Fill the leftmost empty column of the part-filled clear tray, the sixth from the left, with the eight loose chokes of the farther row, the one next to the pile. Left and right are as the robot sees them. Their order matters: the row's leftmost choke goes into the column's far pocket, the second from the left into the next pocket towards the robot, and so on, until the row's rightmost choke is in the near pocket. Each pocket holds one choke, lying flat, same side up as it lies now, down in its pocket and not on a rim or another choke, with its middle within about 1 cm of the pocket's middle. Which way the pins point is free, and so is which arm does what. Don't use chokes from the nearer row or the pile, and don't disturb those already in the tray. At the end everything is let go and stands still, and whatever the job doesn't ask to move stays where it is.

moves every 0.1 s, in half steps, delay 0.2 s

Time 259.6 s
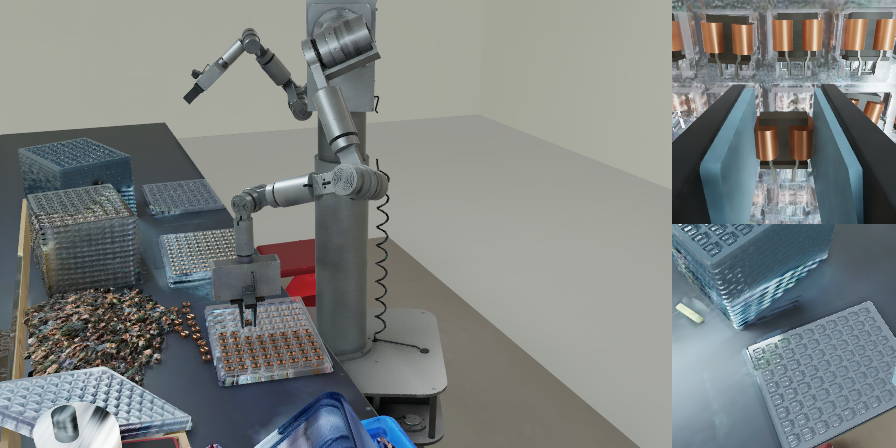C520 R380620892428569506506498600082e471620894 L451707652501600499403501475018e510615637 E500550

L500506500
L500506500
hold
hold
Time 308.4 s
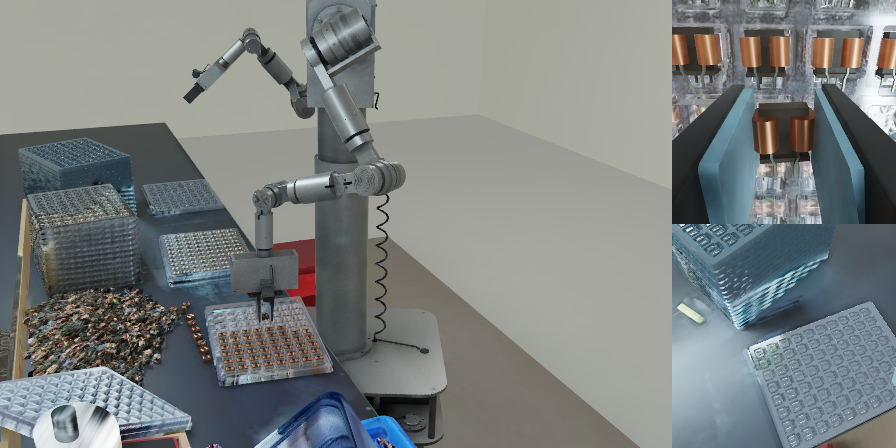C520 R380620892428569505505498600082e473619894 L463707660498600497404498473019e522617647 E500550

L544492498e525474483
L518496499e510490494
hold
hold
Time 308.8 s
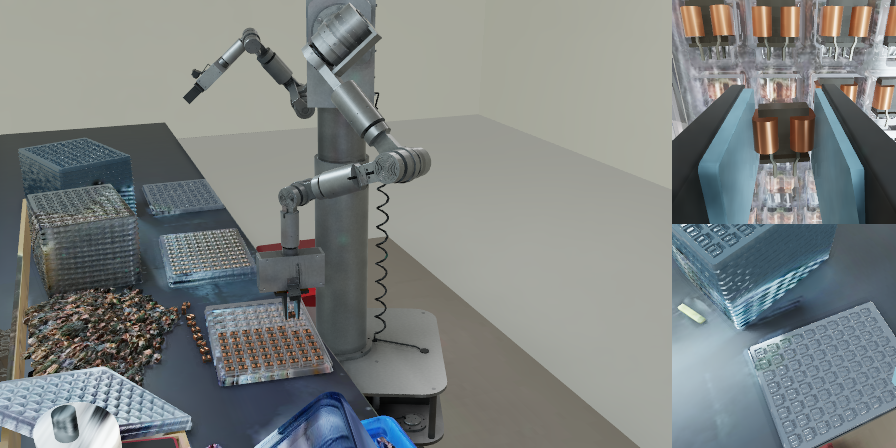C520 R380620892428569505505498600082e473619894 L476706659500600499403500475019e532609641 E500550

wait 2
L500502500
L500504500
L500504500
L500504500
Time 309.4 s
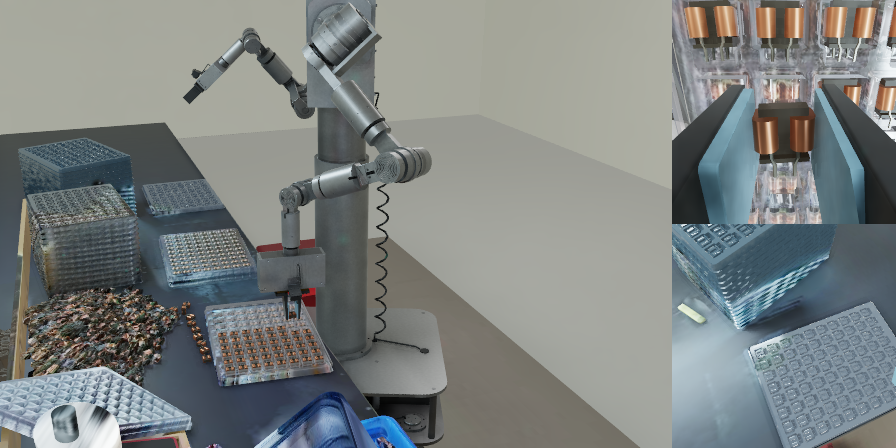C520 R380620892428569505505498600082e473619894 L476706659500600499403500475019e532609641 E500550

L500504500
L500504500
L500504500
hold
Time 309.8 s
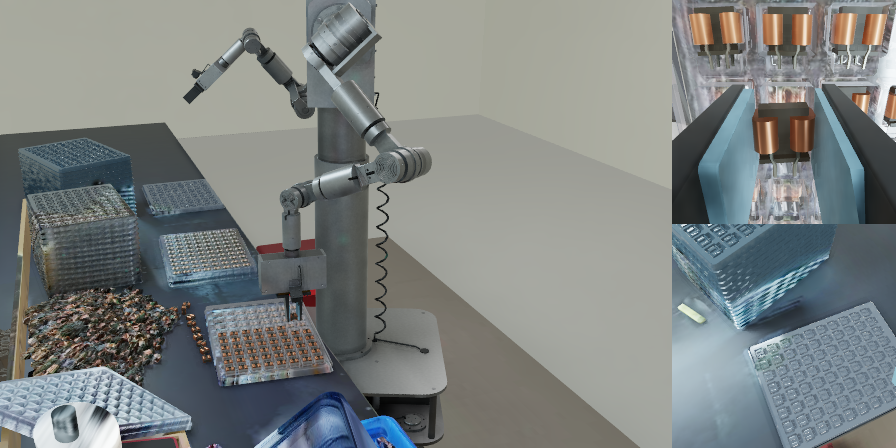C520 R380620892428569505505498600082e473619894 L477707659501600499403500475019e532609641 E500550

hold
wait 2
L498510502
L496522506
L498514504
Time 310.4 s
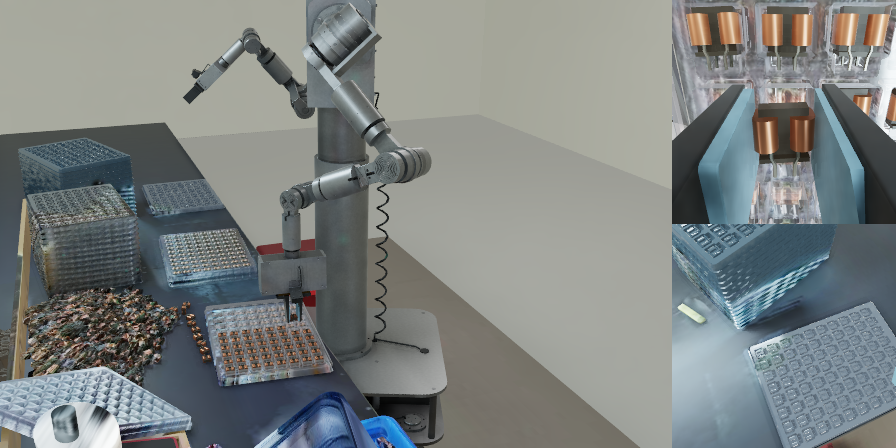C520 R380620892428569505505498600082e473619894 L477708659501600499403500475019e532609641 E500550

L500508500
L500510500
L500506500
L498502500
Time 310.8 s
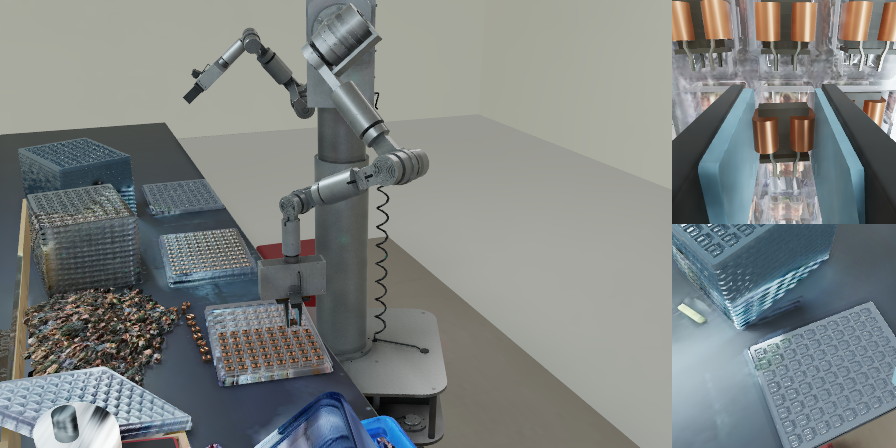C520 R380620892428569505505498600082e473619894 L477711659501600499403500475019e531610642 E500550

L500500500500500500519
L500500500500500500519
L500500500500500500509
hold
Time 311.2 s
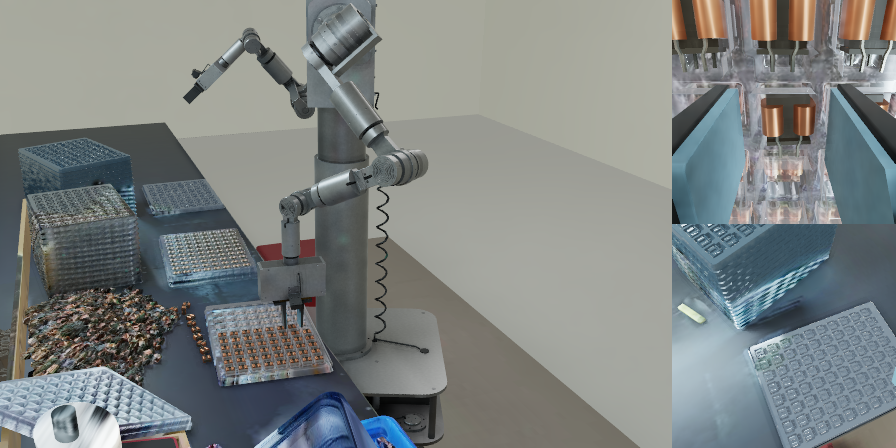C520 R380620892428569505505498600082e473619894 L477712659500600499403500475033e531611642 E500550

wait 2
L500488500
L500476500
L500472500
L500472500
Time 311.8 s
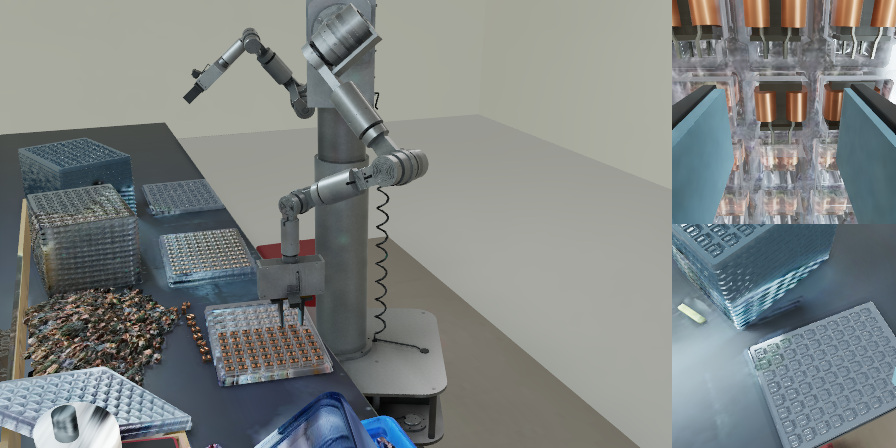C520 R380620892428569505505498600082e473619894 L476710660500600500403500475037e531611642 E500550

L500472500
L500472500
L500472500
L500476500
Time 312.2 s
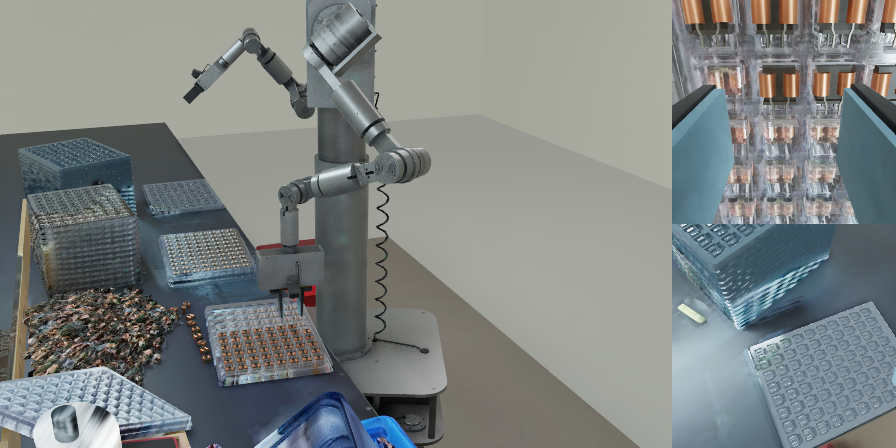C520 R380620892428569505505498600082e473619894 L476704660500600500403500476037e532609640 E500550

L500476500
L500474500
L500474500
L500472500
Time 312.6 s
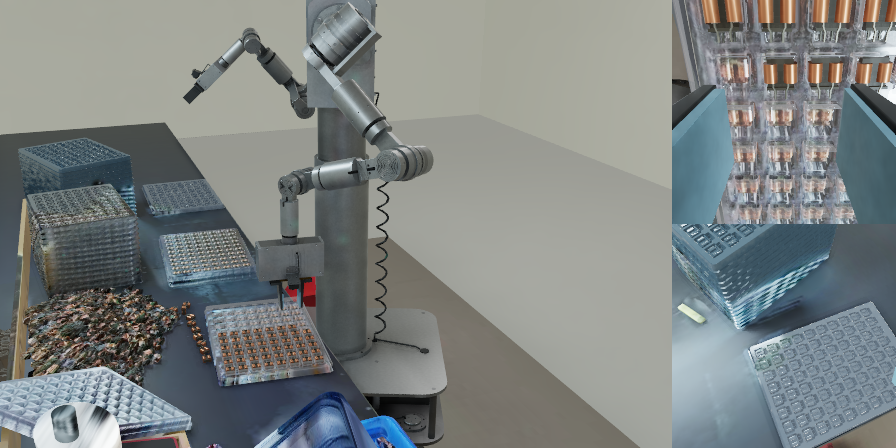C520 R380620892428569505505498600082e473618894 L476698660500600500403500476037e533607639 E500550

L500470500
L500470500
L500470500
R500506500 L500474500
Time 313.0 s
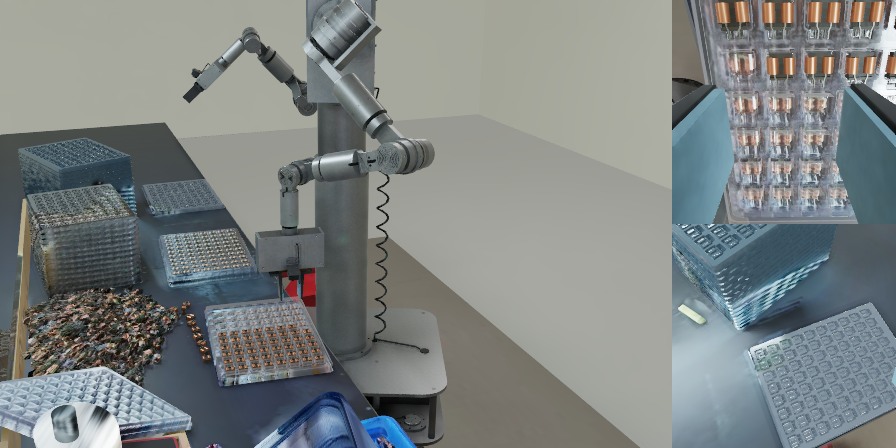C520 R380619892428569505505498600082e475616894 L476694660500600500403500476037e533603638 E500550

R500508500 L500486500
R500510500 L500496500
R500510500
R500508500
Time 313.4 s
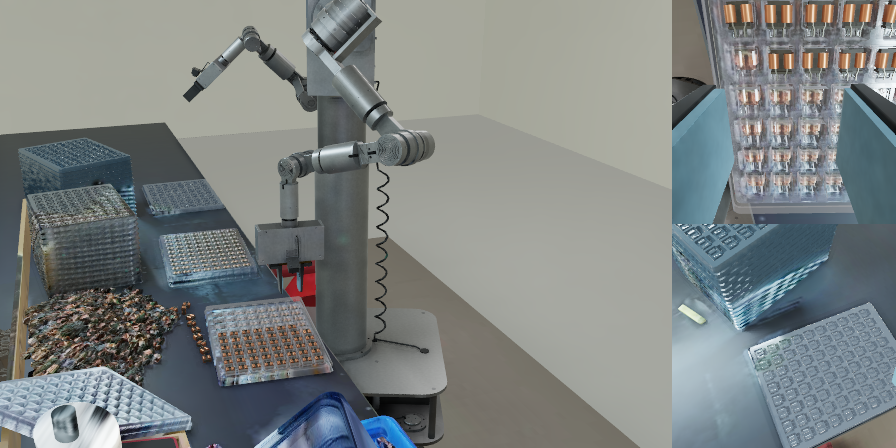C520 R380619892428569505505498600082e477613894 L476689660500600500403500475037e533598638 E500550

R500506500
hold
hold
hold
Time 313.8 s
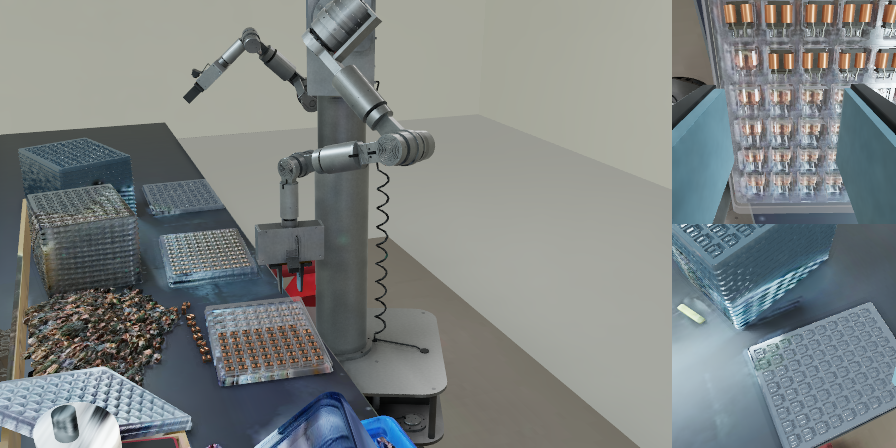C520 R380620892428569505505498600082e478613894 L476689660500600500403500475037e533598638 E500550

hold
L500500498e498498498
L494502498500504500500e496502500
L488508497498510500500e492508506
L484512495498512502500e490512510
L478516495498514502500e487516513
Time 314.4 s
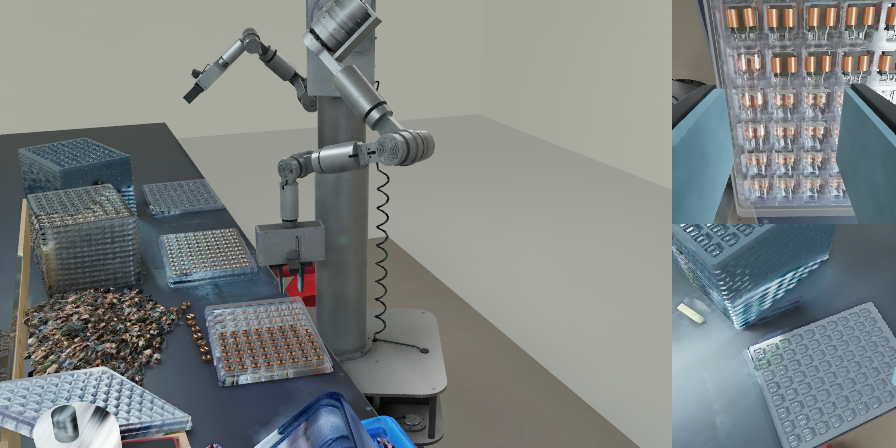C520 R380620892428569505505498600082e478614894 L476690660500600499403500478037e533599639 E500550

L472520495496518500500e481522517
L466522495496522500500e475524519
L462524496498526502500e473526521
L458526498498528502500e469526523
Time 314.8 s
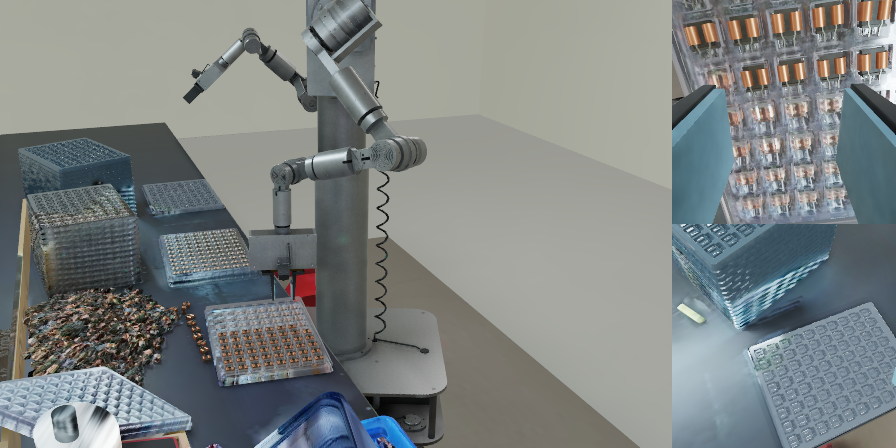C520 R380620892428569505505498600082e478614894 L471694658500600496400499490037e529603642 E500550

L454528500496530500500e461530528
L448526502496532498500e455532530
L444526506498534498500e453530532
L440524511498536500500e451528532
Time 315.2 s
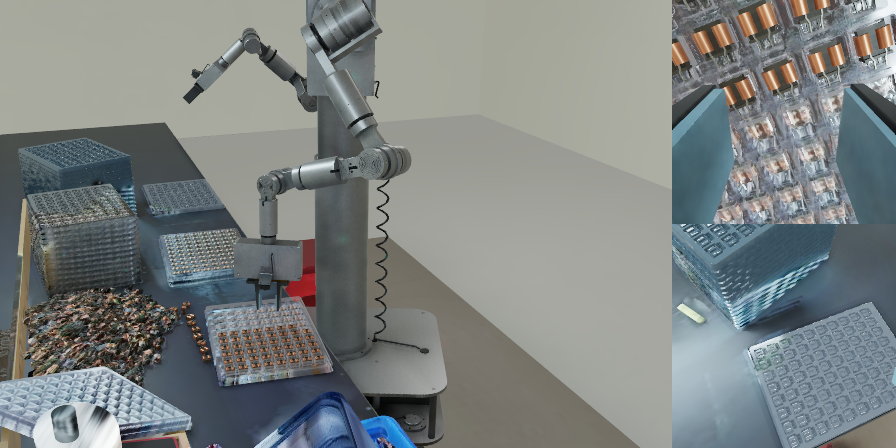C520 R380620892428569505505498600082e478614894 L462700658499600494401500514037e522609647 E500550

L439522515498538500500e447524532
L437522517500540498500e441524535
L433518521500540498500e438520539
L431514527500542498500e436518539
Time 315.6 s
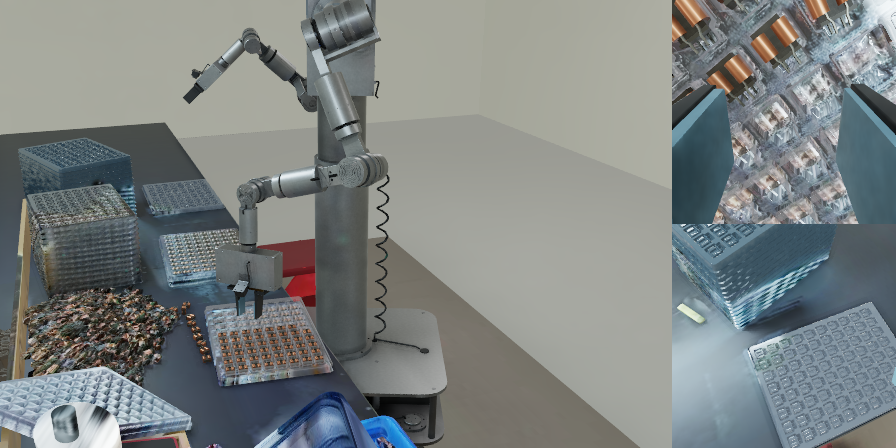C520 R380620892428569505505498600082e478614894 L450705660499600493409502542037e511615654 E500550

L429512533502544498500e432514539
L429508535502544498500e432508539
L429504537502546498500e430504539
L434500539502546498500e432500539
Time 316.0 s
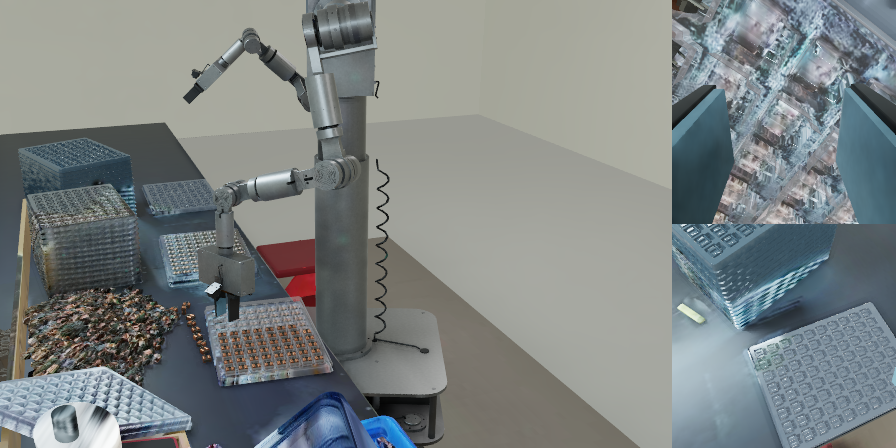C520 R380620892428569505505498600082e478614894 L436709666499600494428504570037e498619663 E500550

L434494541502544498500e434496539
L434490545502544498500e432492539
L436488543504542498500e435488537
L440486543504542498500e439486535
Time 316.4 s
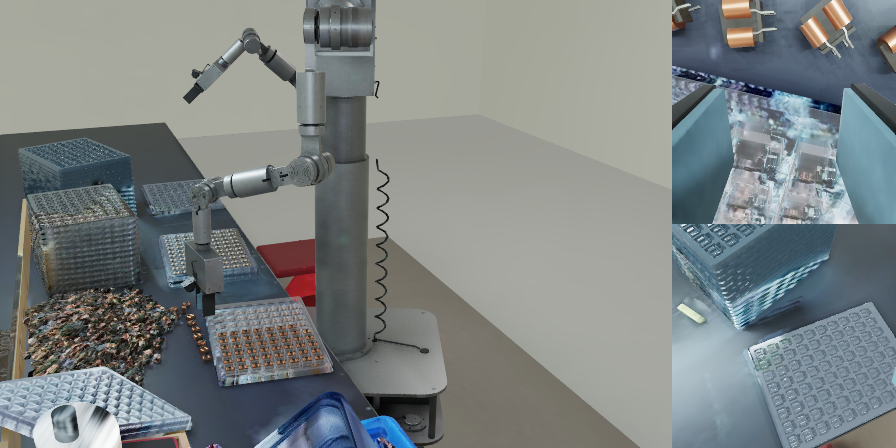C520 R380620892428569505505498600082e478614894 L422709675499600495457504590037e483619671 E500550

L444482540502540500500e445484532
L450482538502536500500e453482528
L455482536502534500500e455482526
L459480532502532500500e463482524
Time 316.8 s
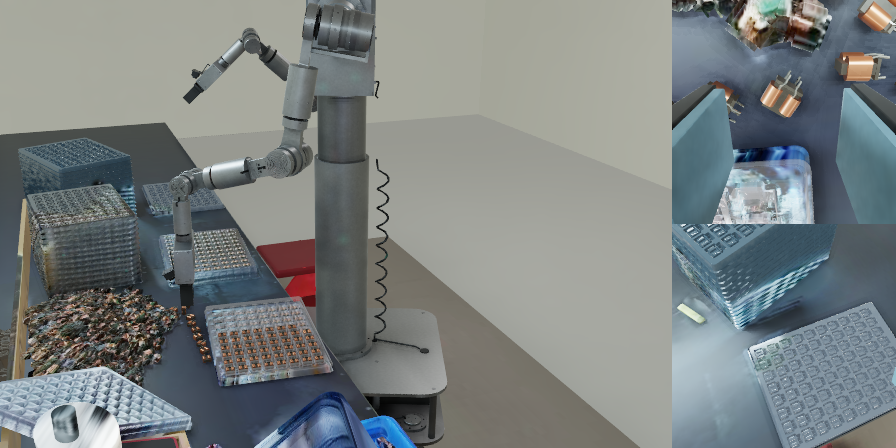C520 R380620892428569505505498600082e478614894 L410706684500600498488502599037e471616678 E500550

L465482529502528500500e467482521
L471484523500522500500e473486517
L479486519500518500500e479488513
L485490515502512500500e486492509
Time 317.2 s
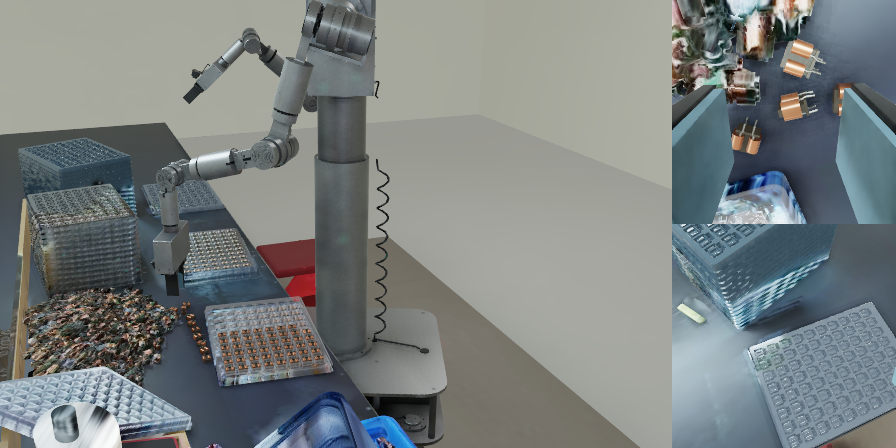C520 R380620892428569505505498600082e478614894 L402703691500600499511501599037e463613683 E500550

L492494506502506500500e492494504
L496496502e498498502
hold
hold
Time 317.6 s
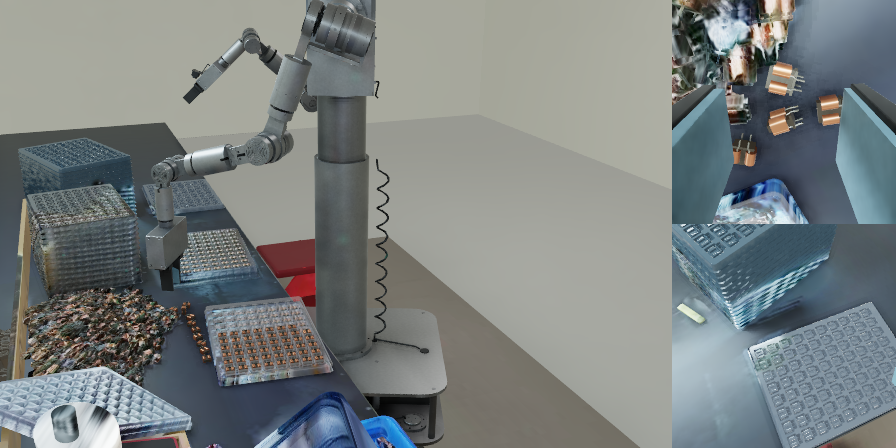C520 R380620892428569505505498600082e478614894 L399701693500600499519501598037e460611685 E500550

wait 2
L498508500500502500500
L498514498
L498512498498502500500
L498512500500504500500
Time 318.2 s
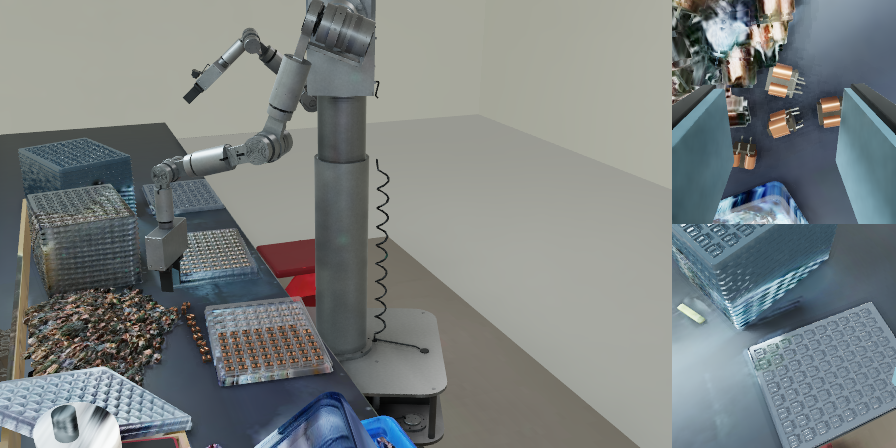C520 R380620892428569505505498600082e478614894 L399702693501600499520501598037e459611685 E500550

L498510500
L498508498
L498508500498502500500
L498508500
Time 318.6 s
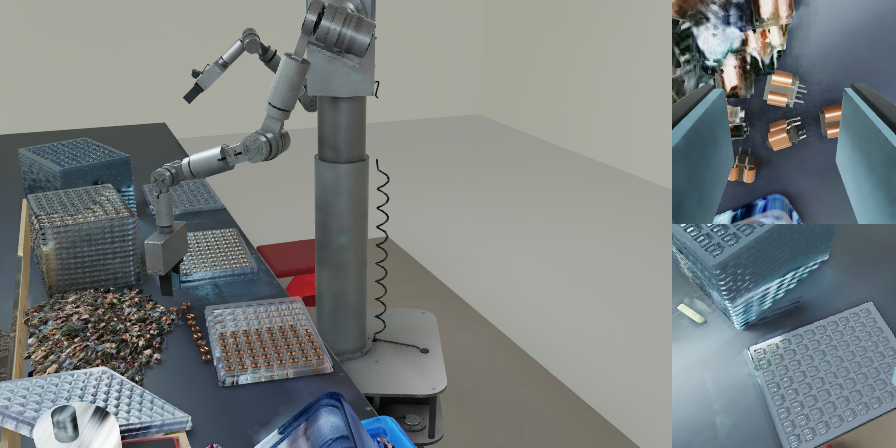C520 R380620892428569505505498600082e478614894 L399705693501600499521500598037e457610686 E500550

L500506500
L500506500500502500500
L498506500
L498504500
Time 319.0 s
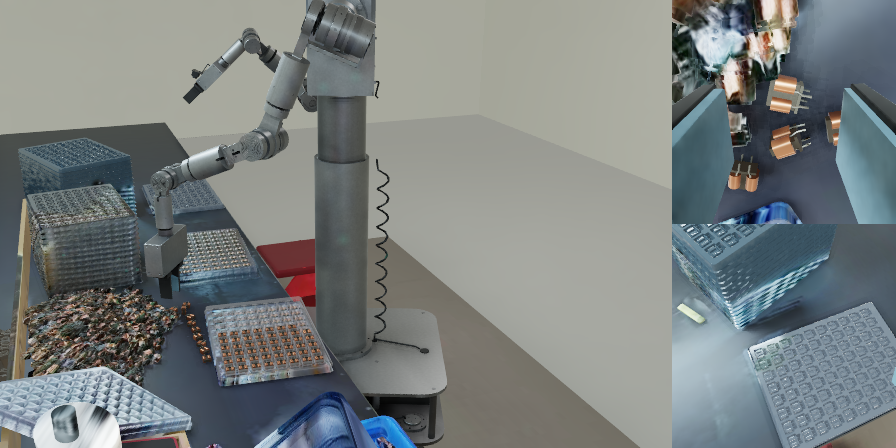C520 R380620892428569505505498600082e478614894 L399707693500600499523501597037e456609686 E500550

hold
L500502500
L500504500
L500504500
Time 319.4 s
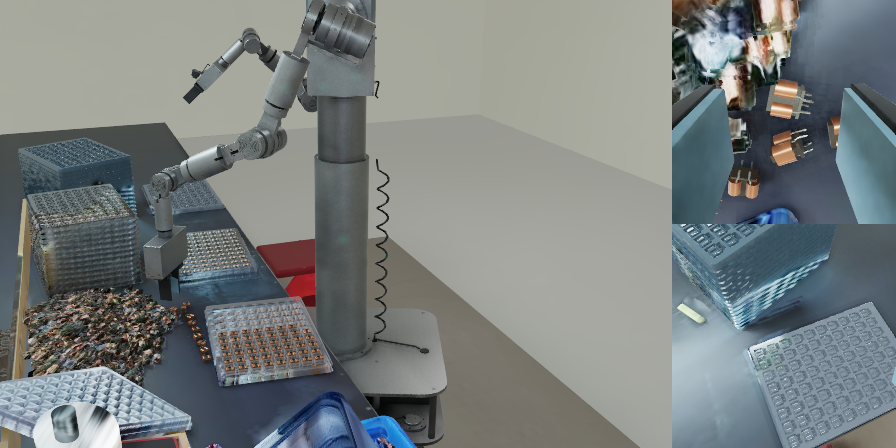C520 R380620892428569505505498600082e478614894 L398708693500600499523501597037e455608686 E500550

L500504500
L500504500
L500504500
hold
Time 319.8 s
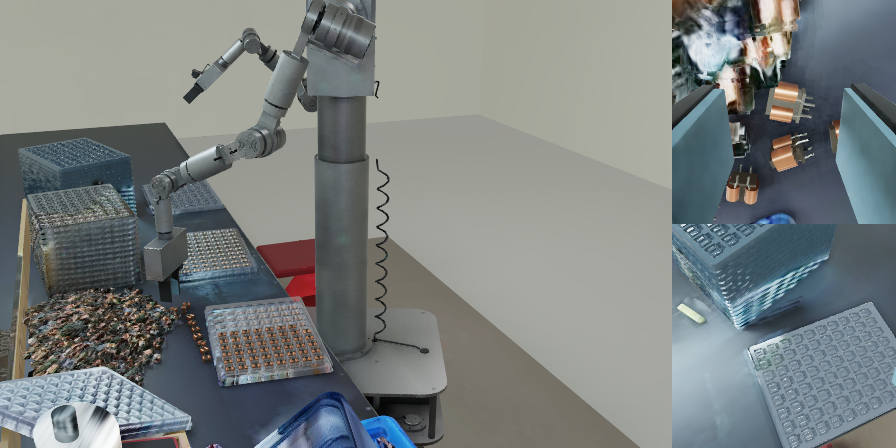C520 R380620892428569505505498600082e478614894 L398709693500600499523501597037e454608687 E500550

L500502500
L500504500
L502504500
hold
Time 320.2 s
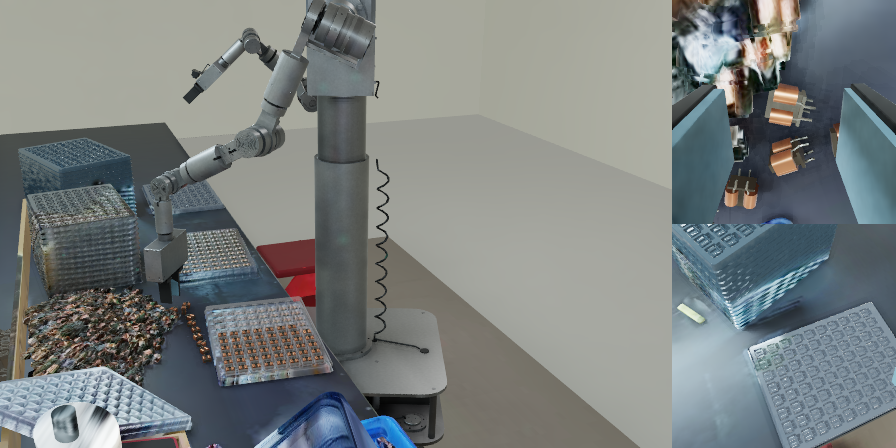C520 R380620892428569505505498600082e478614894 L398710693500600499523501597037e454607687 E500550

hold
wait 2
L498512500500502500500
L494522498500504500500
L494514498
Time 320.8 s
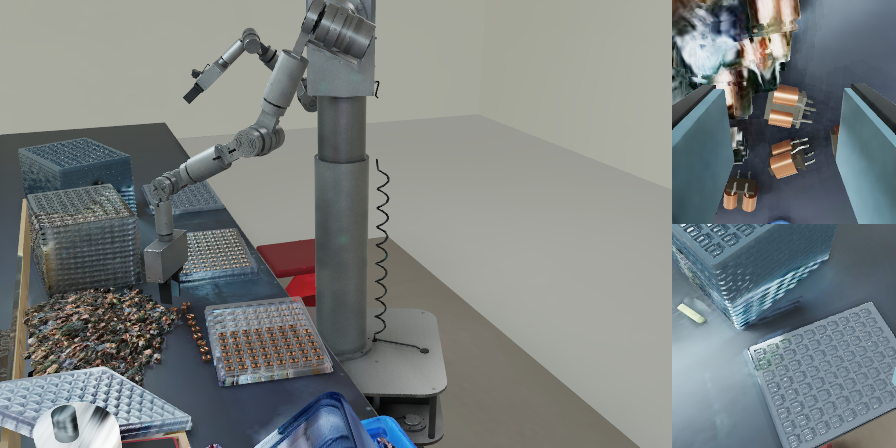C520 R380620892428569505505498600082e478614894 L398711693500600499523501597037e453606688 E500550

L496514498
L500522500
L498514498
L498516502
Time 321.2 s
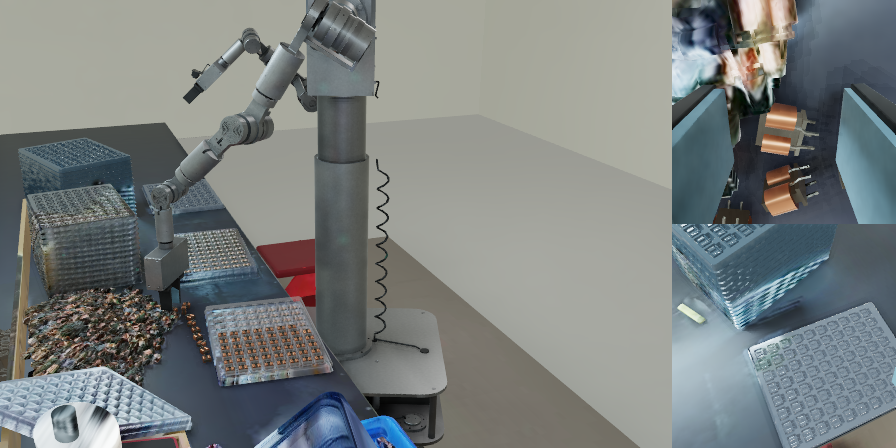C520 R380620892428570505505498600082e478614894 L398715693500600499525501597037e445600691 E500550

L500510500
L500506500
R500496500 L500504500500500500478
L500502498500500500478
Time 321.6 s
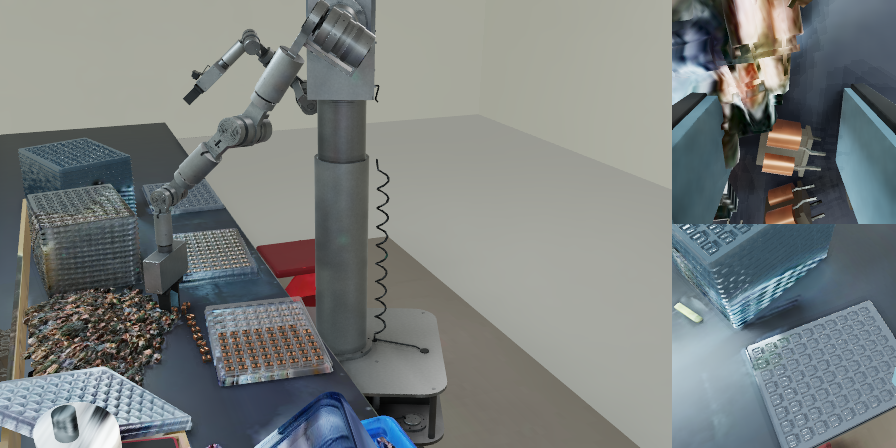C520 R380621892428569506506497600082e477616894 L397718693500600499525501597037e444601691 E500550

L500502498500500500491
L500502500500500500495
L500500500500500500495
L500500500500500500495
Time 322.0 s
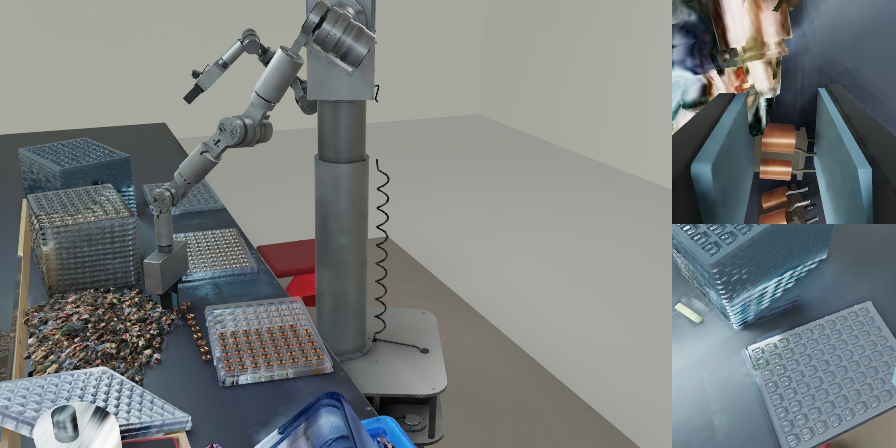C520 R380620892428569506506497600082e476615894 L397718694500600499526501597021e444601691 E500550

L500490500500500500505
L500478500
L500470500
L500468500
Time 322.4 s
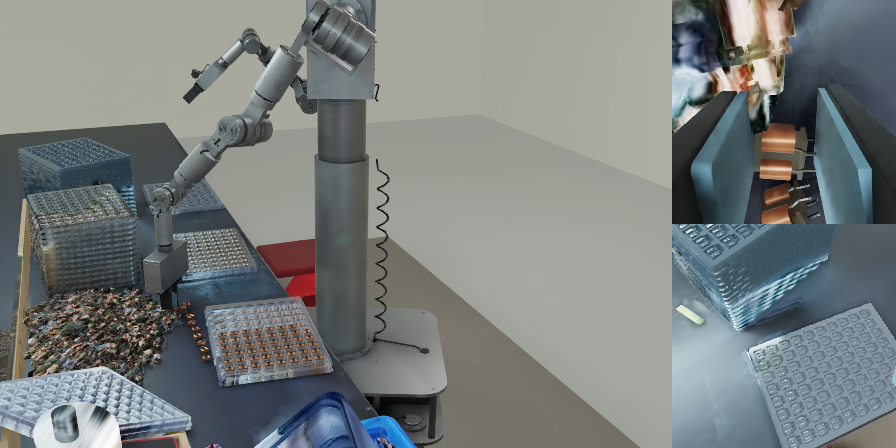C520 R380620892428569505505498600082e477615894 L397717693500600499526501597021e444601691 E500550

L500468500
R502506500e500506500 L498474500e560562461
R502508500e494516500 L508478498500494500500e580590453
R498514500 L522484489500488500500e569570467
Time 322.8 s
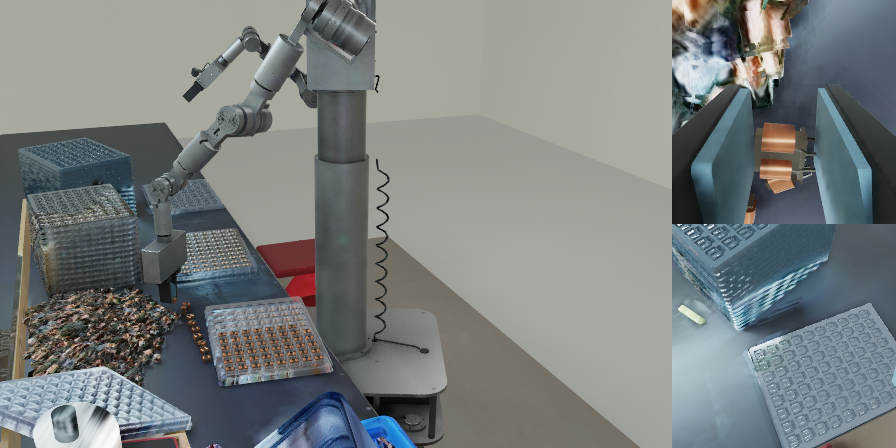C520 R380619892428570506505497600082e480611894 L396710694499600499526501597021e445596690 E500550

R498510498 L524488491502486500500
R500502500 L520484493500486500500
L518486495500488500500
L516486495500488500500
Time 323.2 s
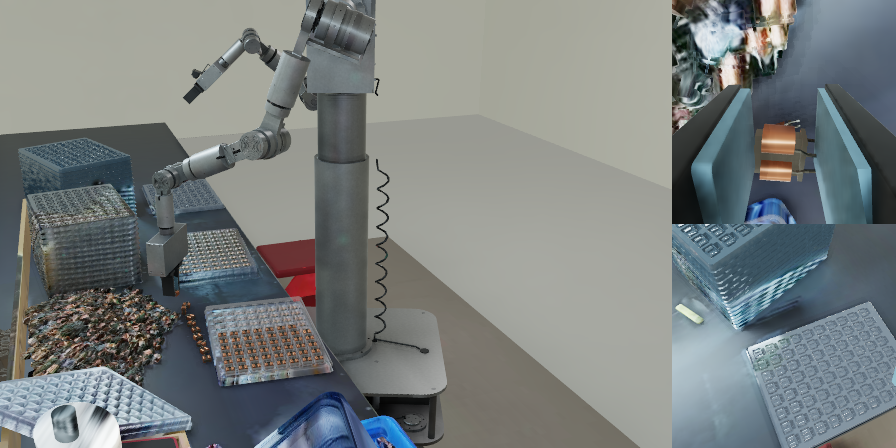C520 R380620892428569506506498600082e479612894 L400705693500600499518501598021e458608684 E500550

L518484491500486500500
L520482493500486500500
L520484493500488500500
L514486493500490500500
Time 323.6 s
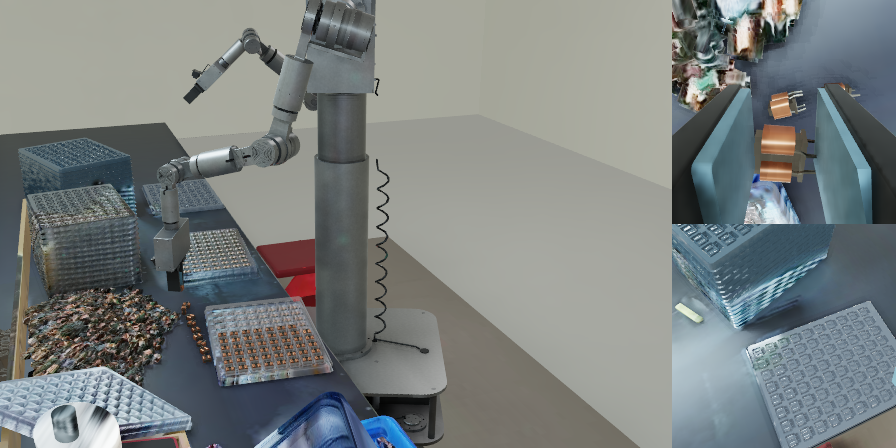C520 R380620892428569506506498600082e479612894 L403701691500600499507501600021e464612683 E500550

L516484493500488500500
L518484493500486500500
L520484493500486500500
L518482493500486500500
